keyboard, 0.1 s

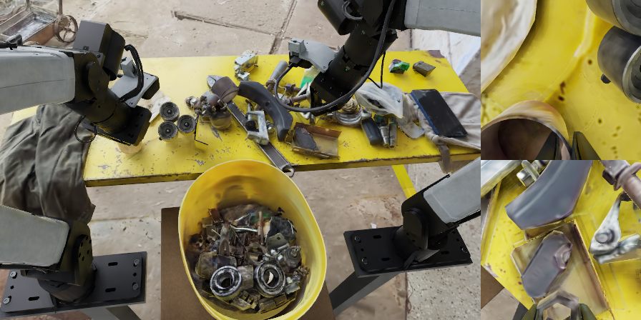R 179 459 454, -19 97 12, 58 1 82, 19. L -166 512 410, 16 92 35, 93 -2 -36, 8. Camera 567, 5 82 57, 100 -6 0

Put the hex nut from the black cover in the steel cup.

R> x19 L> x8
